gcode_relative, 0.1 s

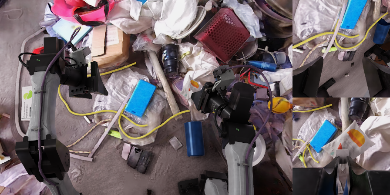R 302 -229 179, 80 34 -49, 13 -91 -40, 12. L 373 97 161, 1 -58 -81, -19 -80 57, 74. Camera 60 -18 1040, 29 -5 -96, -18 -98 0

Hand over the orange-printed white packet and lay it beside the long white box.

T1 G91 G1 X-2.1 Y5.6 Z0.3 A0.6 B0.0 C1.3 S0.0
T2 G91 G1 X-2.9 Y-7.1 Z1.8 A-0.8 B1.0 C-0.2 S74.4
